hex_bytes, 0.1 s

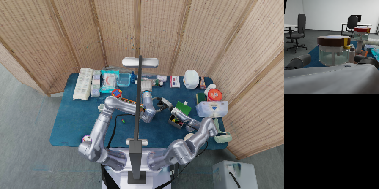R 119 1155 601, -97 0 -23, -23 -2 97, 87, tips -17 78 138, -22 154 133, -28 82 85, -45 82 78, -63 85 72. L 79 1014 641, 34 92 18, -10 -16 98, 91, tips 0 71 141, 10 154 148, 16 84 79, 34 89 74, 51 88 66. Camera 1331, 2 85 52, 100 -3 0

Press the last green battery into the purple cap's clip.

80A8017EF8008008001A08008008008008008008008008008008008008008008007D087279A7D47D981F0F2800800800800800800800800800800800800800800800
